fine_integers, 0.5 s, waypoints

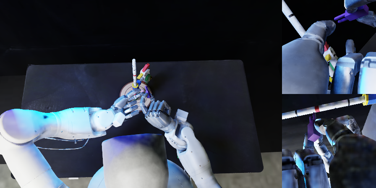R 437 -32 266, 96 26 9, 22 -53 -82, 12, tips -43 -84 197, -42 -104 197, -26 -75 100, -5 -78 94, 13 -85 83. L 453 -4 249, 47 -81 35, 6 -36 -93, 33, tips -45 75 197, -44 116 197, -25 76 99, -4 79 94, 15 84 84. Camera 67 -8 1231, 36 0 -93, -1 -100 -1
43700,-3234,26573,-15903,5789,-15091,1248,-4262,-8371,19749,-4177,-10374,19749,-2568,-7546,10002,-466,-7802,9378,1344,-8478,8340,45324,-384,24915,-5218,15412,-22961,3287,-4455,7512,19661,-4381,11559,19717,-2454,7648,9947,-435,7858,9414,1483,8423,8405

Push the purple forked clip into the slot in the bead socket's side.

45010,-4626,30564,-15846,772,-18561,0,-4263,-8368,19751,-4175,-10370,19747,-2565,-7541,10007,-466,-7803,9377,1340,-8485,8335,45019,4971,24551,-4268,16814,-23103,4328,-4596,7224,19741,-4518,11940,19815,-2456,7652,9942,-435,7858,9414,1483,8423,8404
